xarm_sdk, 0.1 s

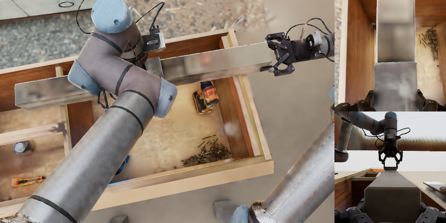R 605 -372 440, -2 100 -4, 100 2 0, 78. L 601 16 478, 0 -12 -99, -100 -2 0, 68. Camera 292 -15 1229, 21 -3 -98, -14 -99 0
right.set_servo_cartesian([605.0, -372.2, 439.6, -179.1, -87.5, 89.9])
right.set_gripper_position(755)
left.set_servo_cartesian([601.1, 16.2, 477.7, 179.8, -6.7, -88.8])
left.set_gripper_position(656)

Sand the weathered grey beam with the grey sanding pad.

right.set_gripper_position(471)
left.set_servo_cartesian([601.6, -51.6, 479.9, 179.7, -9.8, -88.8])
left.set_gripper_position(465)
